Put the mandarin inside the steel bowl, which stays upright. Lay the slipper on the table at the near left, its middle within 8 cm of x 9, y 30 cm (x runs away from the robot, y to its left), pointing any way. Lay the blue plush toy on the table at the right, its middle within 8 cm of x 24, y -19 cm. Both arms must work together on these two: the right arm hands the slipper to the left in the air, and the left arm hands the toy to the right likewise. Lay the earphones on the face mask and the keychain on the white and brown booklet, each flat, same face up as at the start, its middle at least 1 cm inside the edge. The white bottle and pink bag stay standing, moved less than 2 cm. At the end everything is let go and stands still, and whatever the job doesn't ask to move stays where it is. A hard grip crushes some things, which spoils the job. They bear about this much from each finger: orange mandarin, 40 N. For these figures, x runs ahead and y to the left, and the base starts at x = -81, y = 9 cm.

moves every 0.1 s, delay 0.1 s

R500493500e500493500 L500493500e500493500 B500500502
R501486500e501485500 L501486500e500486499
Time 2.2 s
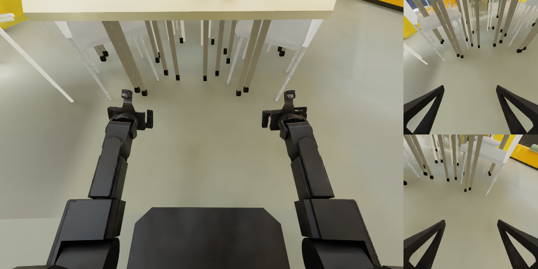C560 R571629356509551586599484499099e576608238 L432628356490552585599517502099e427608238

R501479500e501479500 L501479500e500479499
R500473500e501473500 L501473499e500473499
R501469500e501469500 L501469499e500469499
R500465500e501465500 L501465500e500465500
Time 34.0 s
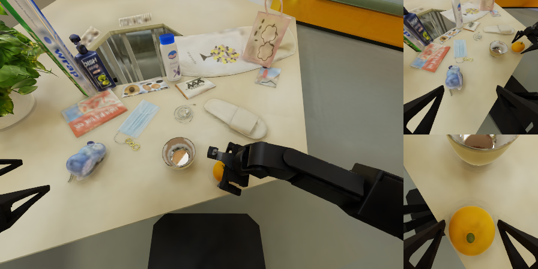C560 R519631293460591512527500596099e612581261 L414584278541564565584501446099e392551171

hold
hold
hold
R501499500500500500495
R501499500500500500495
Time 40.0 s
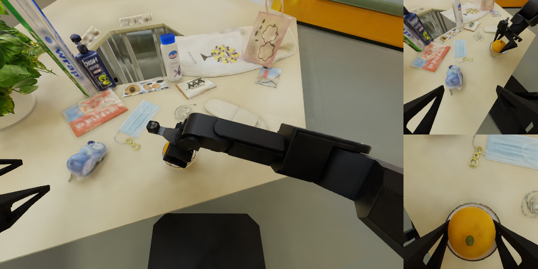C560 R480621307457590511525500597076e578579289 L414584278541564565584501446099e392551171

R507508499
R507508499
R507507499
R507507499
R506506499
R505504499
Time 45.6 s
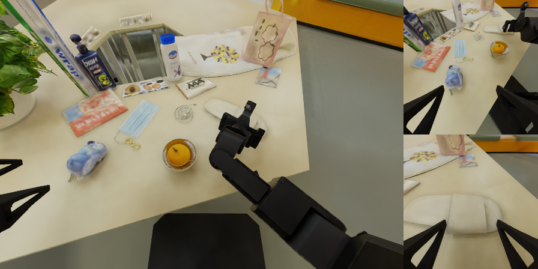C560 R542624335544556570585500447096e569603254 L414584278541564565584501446099e392551171

R498499500
hold
hold
hold
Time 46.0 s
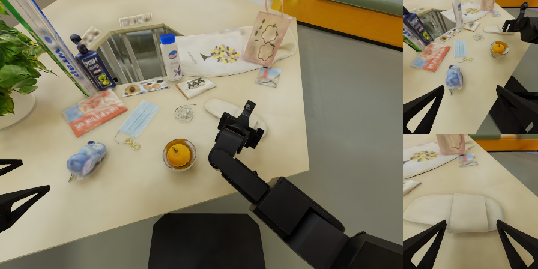C560 R541624335544557570585500447096e568603254 L414584278541564565584501446099e392551171

R500502502500499500500
R499505504
R502513509499499499500e490503491
R502523512498498499500e487504490
R505523505497501500500
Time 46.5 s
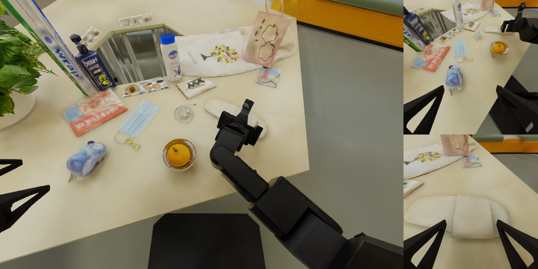C560 R541628340541557572586502449096e566604253 L414584278541564565584501446099e392551171

R507515502
R504506502
R501503500
hold
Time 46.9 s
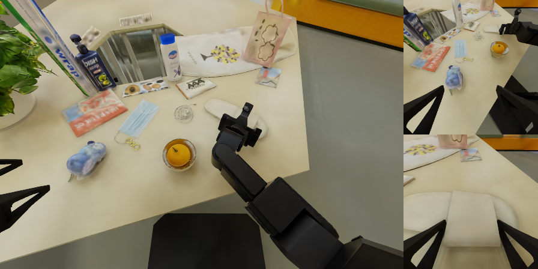C560 R542632340542557570586500449096e565604252 L414584278541564565584501446099e392551171

hold
hold
hold
hold
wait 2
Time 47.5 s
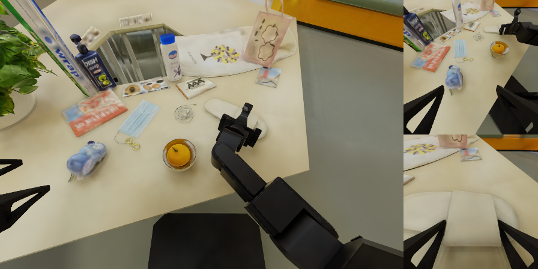C560 R542632340542557570586500449096e564604252 L414584278541564565584501446099e392551171

hold
R500499500500500500460
R500499500500500500460
R500499500500500500460
R500499500500500500460
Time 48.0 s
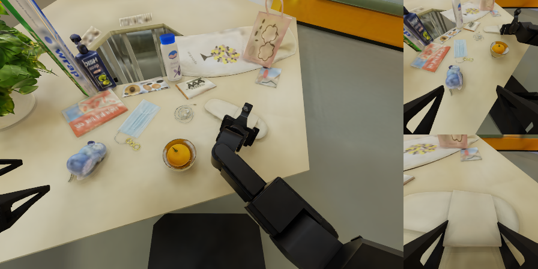C560 R542632340542557570586499449080e564604252 L414584278541564565584501446099e392551171

R500499500500500500460
R500499500500500500460
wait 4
R499496500
R499493500500498500490
R497478500500495500490
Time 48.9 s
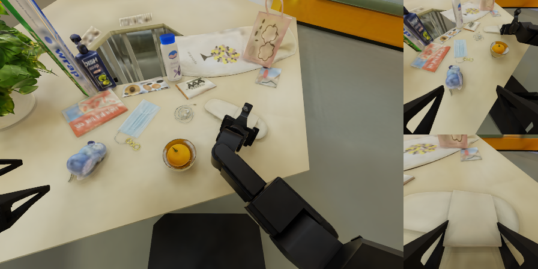C560 R542632340542558570586500449080e565604252 L414584278541564565584501446099e392551171

R497464500501493500490
R495444502504489499490
R493427505506486499490e528489516
R487429505507482500490e525489513
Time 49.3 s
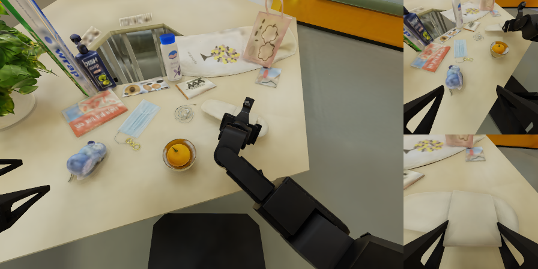C560 R539618338533561572592497461080e572602254 L414584278541564565584501446099e392551171

R485442499506482502490
R487460496504481501490
R486471495504479501490
R483479493504476500490
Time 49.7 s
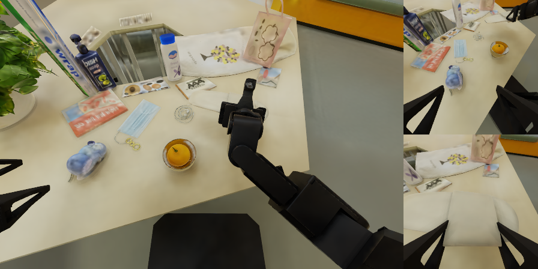C560 R533605337513561578598501483080e581600257 L414584278541564565584501446099e392551171

R482483491504474499490 L501499501500501500500
R482483491504473499490 L510500505500504500500
R483484491504472499490 L518501510500507499500
R484483492504472499490 L535500521501513499500
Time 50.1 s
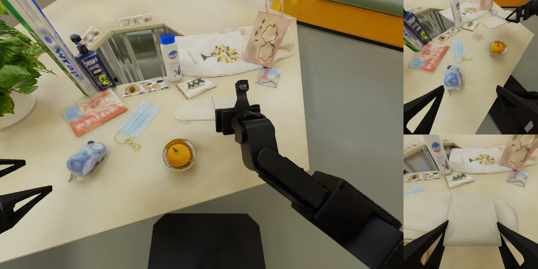C560 R524603333482560578598502521080e593595257 L416585278544564563583499444099e391552174

R486486492503473499490e531479507 L548500528502517499500
R486486493504473499490e527478509 L560499532503522499500
R487488493503474499490 L564500533503523498500
R491486498504475498490 L565501534503524498500
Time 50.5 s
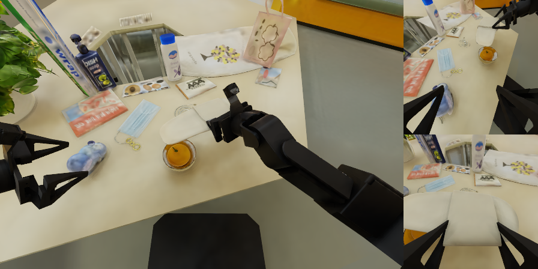C560 R513601326447558561577504564080e604587260 L438587291561561550565498424099e381557197

R491489499503475498490 L563502533502523499500
R491495498502475498490 L558505534501521499500
R490499496502474497490 L555506535501520499500
R490500497501475496490 L546506531500515497500
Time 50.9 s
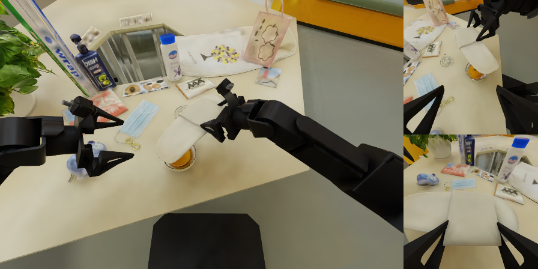C560 R506596322425555537546502589080e610578268 L463587304574560530537501407099e380564227

R489499498501475497490 L538505525500512497500
R488499497501475497490 L521505515499506499500
R486500497501475497490 L511503509498502499500
R481498496501475498490e477484533 L503501504
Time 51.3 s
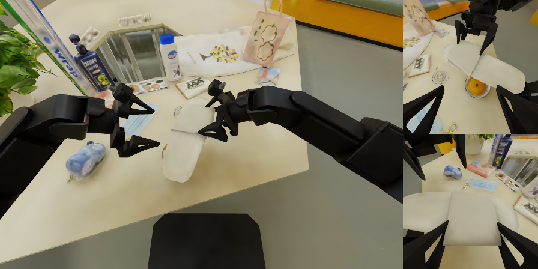C560 R500596318418556506508501600080e607570280 L473588310579558522526501403099e386572243

R479498496501476499490e472485533 L501500503
R483499498500481499490 L501500502
R489500500501486497490 L502499501
R495500502501492498490 L502499501
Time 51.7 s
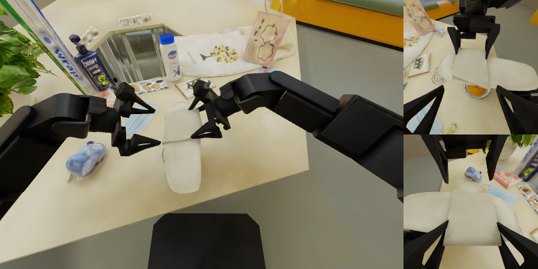C560 R493595315419556482478500598080e599566290 L473589310579558522526501403099e386572243

R497500502501496498490 L501499501
hold
hold
R500498500
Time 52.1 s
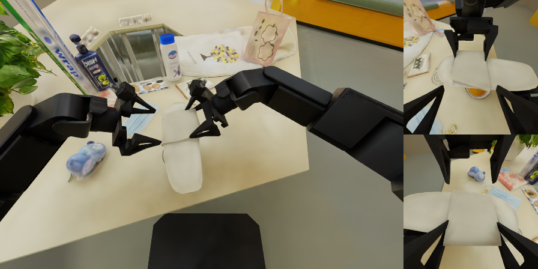C560 R492595315420556480476500597080e597564292 L473589311579558521526500403099e386572244

R500498500
R500498500
R500498500
hold
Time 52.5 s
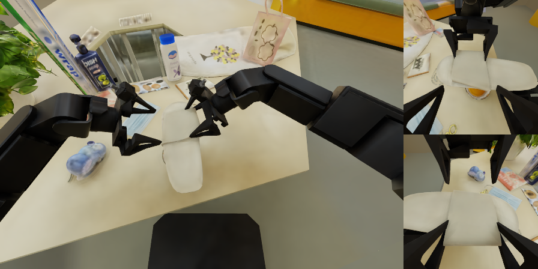C560 R492595316421557480475500597080e597563293 L474589311579558521526500403099e387572244

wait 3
L503500501
L505501502
L514506505
L521511508
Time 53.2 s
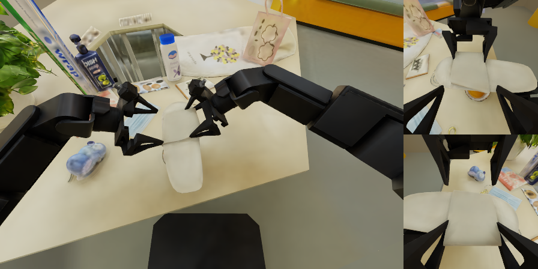C560 R492595316421557480475500597080e597563293 L476589311579557521525500403099e389575245

L525514508
L522514507
L512510505
L506505503
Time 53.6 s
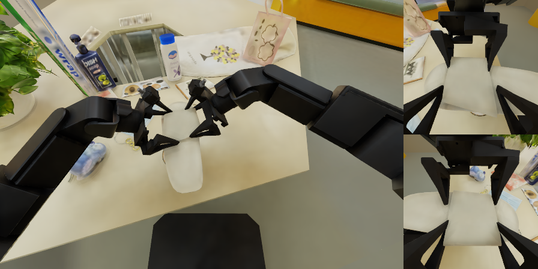C560 R492595316421557480475500597080e597563293 L485594313580557520525499403099e395580249

L500502502
L499501502
L499501502
L499501502
L499500501
hold
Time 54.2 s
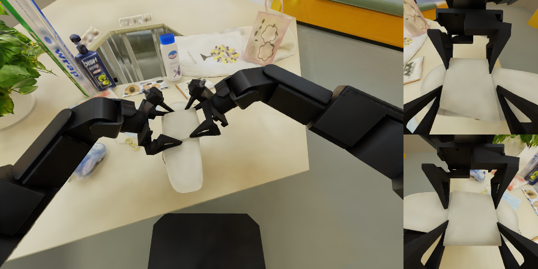C560 R492595316421557480475500597080e597563293 L485595314579557520525499403099e396581249

hold
L499500500501500500460
L499499500501500500460
L499499500500500500460
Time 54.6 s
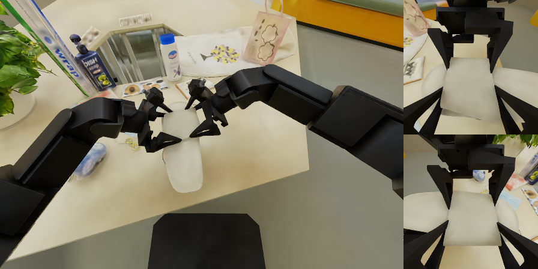C560 R492595316421557480475500597080e597563293 L485595314579557521525500403085e396581249

L499499500500500500460
L499499500500500500460
L499499500500500500460
hold
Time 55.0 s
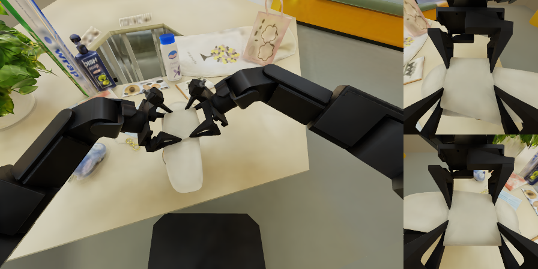C560 R492595316421557480475500597080e597563293 L485595314579557521525500403084e396581249

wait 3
R500499500500500500521
R500499500500500500521
R500499500500500500518
hold
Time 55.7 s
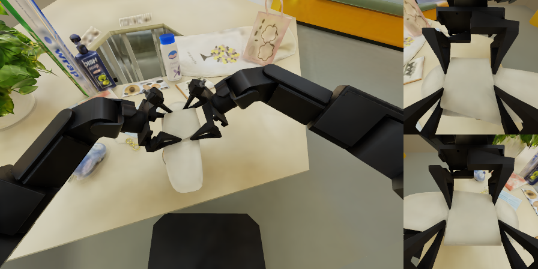C560 R492595316421557480475500597097e597563293 L485595314579557521525500403084e396581249

hold
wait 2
R502497500
R505495501
R515485504 L495499498
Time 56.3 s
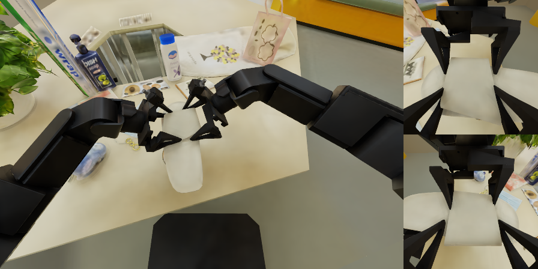C560 R492594315420557479474500597098e598562293 L485595314579557521525500403084e395581249

R525476508 L489499497
R534472514 L474500492500497501490
R534472514 L463503486499493501490
R523481509 L464506477499486501490
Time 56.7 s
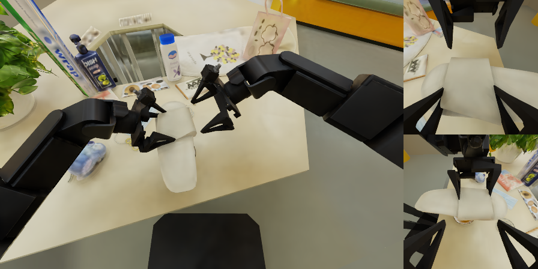C560 R500586317420556478474501597098e603557293 L479596313578557524529500404084e393579244

R513490506 L472504473501481500490
R505495501 L478504466501479500490
R504497501 L478503465501476500490
R504497502 L480501466502475499490
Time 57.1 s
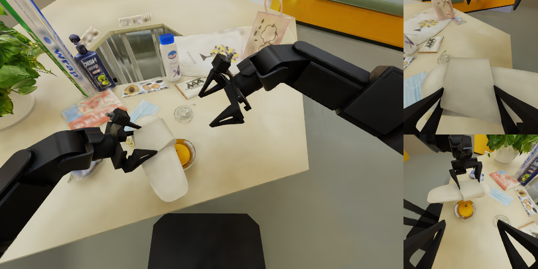C560 R504582318421557478474500596098e606553292 L462602304563560550561500421084e390577216

R504498503 L483500467502474498490
R504498503 L484500468502474498490
R503498503 L482500470502474498490
R503498502 L481500471502474498490
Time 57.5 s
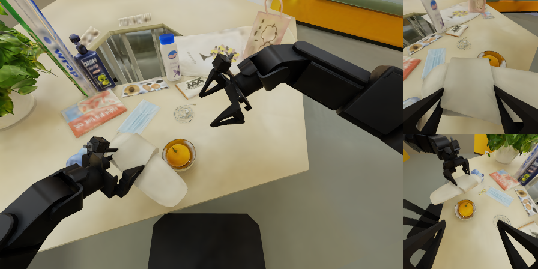C560 R505582318421557479474500597098e607553292 L451606292539559571587501451084e400577188

R501498501 L480501472502473498490
R501498501 L479502472501472498490
L478503472501472499490
L477502472501472499490
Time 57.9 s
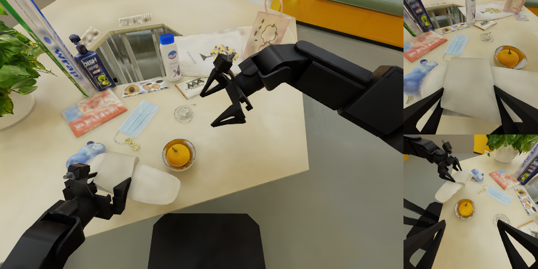C560 R505582319421557479474500597098e607553292 L441610281507558581599501490084e420576168

L476503471501472499490
L478507474501475499490
L479512476501478499490
L484526483500485500490
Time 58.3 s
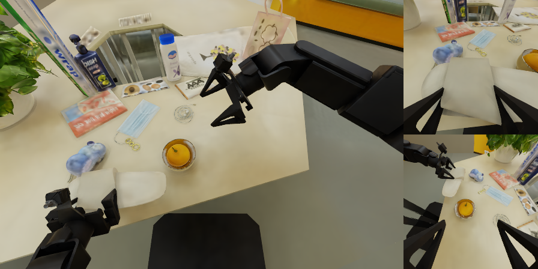C560 R505582319421557479474500597098e607553292 L431613272479556580597499526084e438575157

L490541486498491500490
L495542492497496500490
L499538496498498500490
L500522502
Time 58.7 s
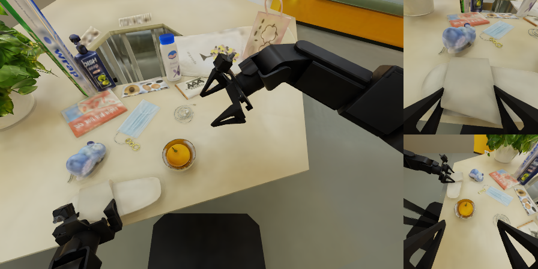C560 R505582319421557479474500597098e607553292 L427628268472557577594500534084e445576157

L502513501
L503503501e495500502
L504500502e495500502
L504499503
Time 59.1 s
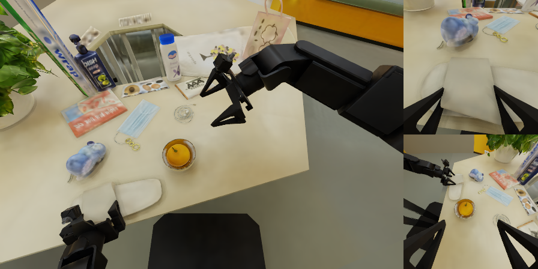C560 R505582319421557479474500597098e607553292 L428631267472558577594500535084e445578158

L501498502
L501498502
L501498502
L501498502
L501498501
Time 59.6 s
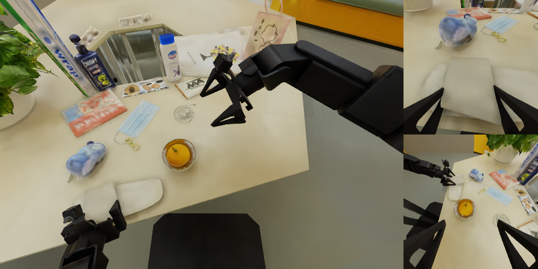C560 R505582319421557479474500597098e607553292 L428631267472558577594500534084e444578158

L500498501
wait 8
L500499500500500500517
L500499500500500500517
L500499500500500500515
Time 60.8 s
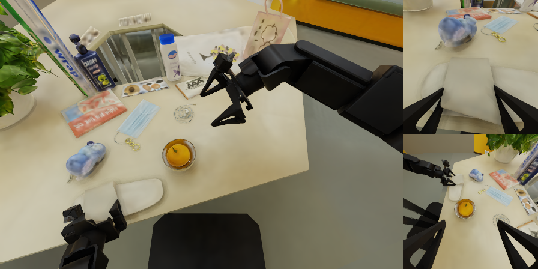C560 R505582319421557479474500597098e607553292 L428631268472557577594500534090e444578158

hold
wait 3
L500496500
L500493500
L501479499
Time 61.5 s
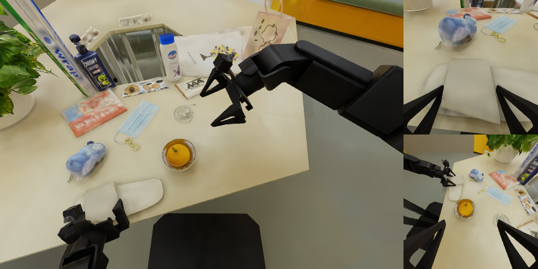C560 R505582319421557479474500597098e607553292 L428631267472558577594500534099e443577158

L501465498
L496454501501504501500
L492453502500508501500
L481459512500513502500
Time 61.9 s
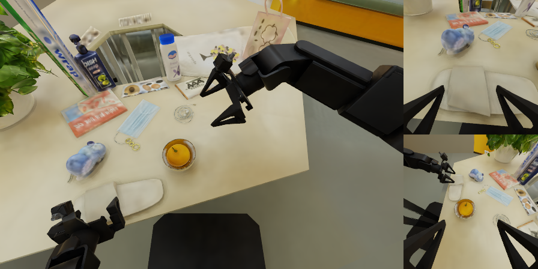C560 R505582319421557479474500597098e607553292 L428619268477560577595499530099e436573157

L477468518500517502500
L466479525499524504500
L461486530497528504500
L451494531495529507500
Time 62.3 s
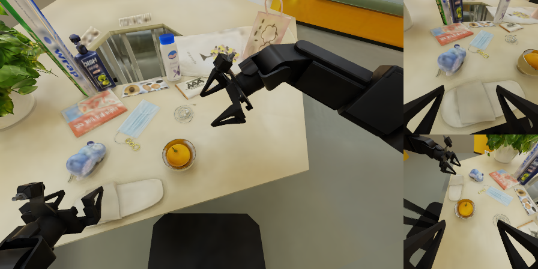C560 R505582319421557479474500597098e607553292 L420609278505560580600498495099e409563166

L448498531494528505500
L449501530494525505500
L448504531495522506500
L461511523496514503500
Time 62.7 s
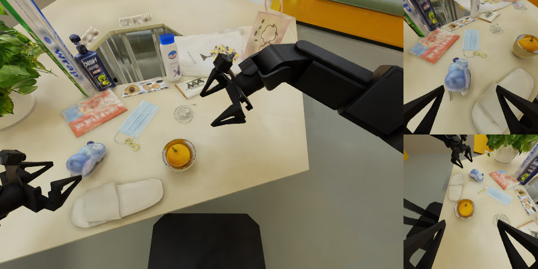C560 R505582319421557479474500597098e607553292 L407607291535564568588500453099e381548186

L470519515497507503500
L487519504497502500500
L491516499497499501500
L495506499
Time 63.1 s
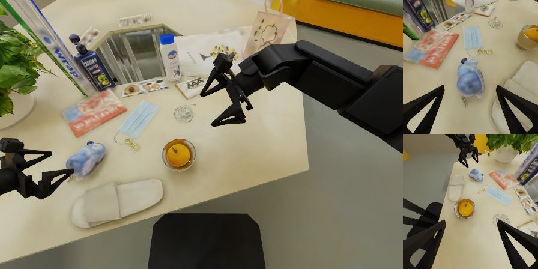C560 R505582319421557479474500597098e607553292 L400612295539567564585500448099e375544197

L496502499
L497502499
L497502499
L497502499
L497501499
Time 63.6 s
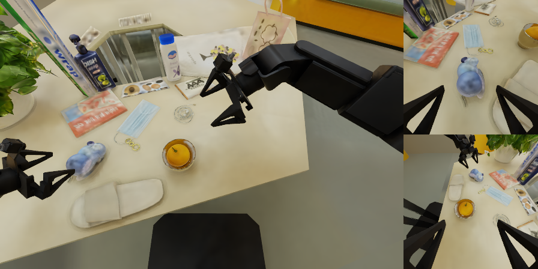C560 R505582319421557479474500597098e607553292 L400613295538567564585500448099e375544198

L498501499
hold
hold
hold
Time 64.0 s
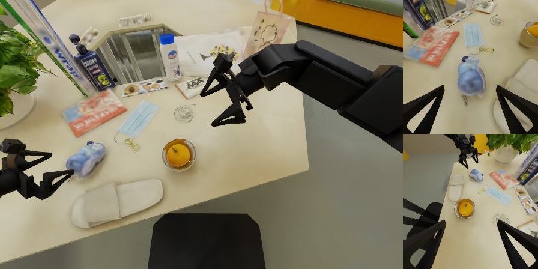C560 R505582319421557479474500597098e607553292 L400613295538567563585501448099e375546197

hold
L500501500500499500500
L500503500500498499500
L503511501500493499500
L505519502500489499500
L512524503500491498500
L513524505500493498500
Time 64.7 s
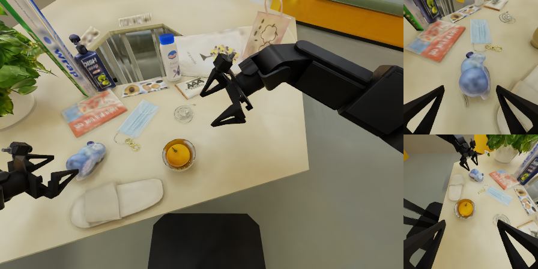C560 R505582319421557479474500597098e607553292 L399619296530568567591501458099e377550196

L510520509501496498500
L506521507
L502515504
L501508502
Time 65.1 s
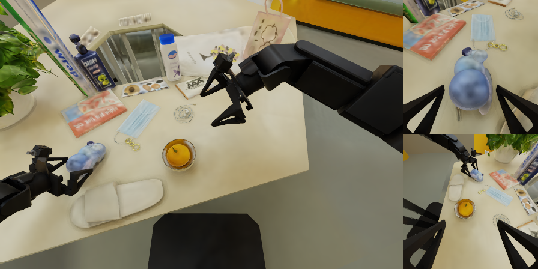C560 R505582319421557479474500597098e607553292 L402628299528567569593500462099e381559198

L501503500
hold
hold
hold
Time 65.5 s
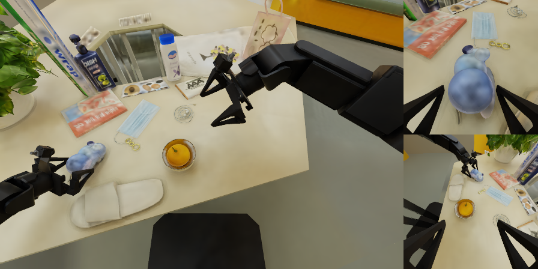C560 R505582319421557479474500597098e607553292 L402629299528567569593500462099e381560199

hold
hold
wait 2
L500499500500500500494
L500499500500500500494
